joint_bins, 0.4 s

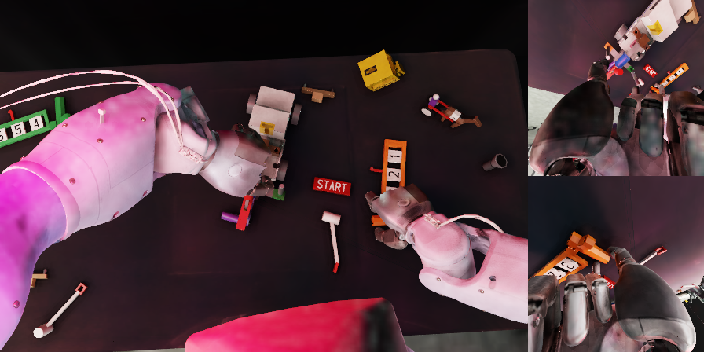R joints 72 -71 -21 118 -106 2 -36, 316 -218 17, -3 0 -100, -100 4 3, 30, tips -52 -69 199, -48 -108 200, -28 -75 101, -8 -76 93, 11 -84 84. L joints 133 -15 -62 92 -124 -46 27, 416 43 195, 33 -10 -94, -36 -93 -2, 72, tips -58 54 198, -57 141 198, -28 79 97, -7 80 91, 12 87 82. Camera 240 24 946, 20 -2 -98, -11 -99 0

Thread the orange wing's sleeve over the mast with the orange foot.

114 127 142 126 124 131 130 78 128 128 128 128 128 128 128 128 128 128 128 128 128 128 128 128 128 128 128 128 128 128 195 128 128 128 128 128 128 128 128 128 128 128 128 128 128 128
